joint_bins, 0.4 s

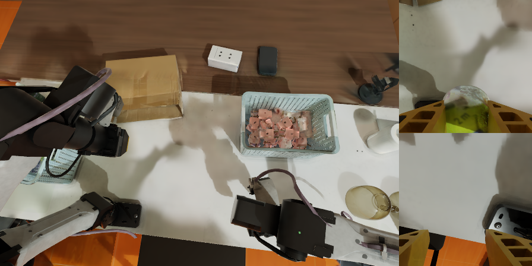R joints 79 67 47 -71 0 64, 29 -148 98, -1 -1 -100, 27 -96 1, 49. L joints -27 69 80 -93 -4 -24, 174 236 237, 17 0 -99, -4 -100 -1, 28. Camera 53 0 719, 31 6 -95, 8 -100 -4

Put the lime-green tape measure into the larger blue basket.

128 128 128 128 128 128 135 212 113 122 129 144 210 0
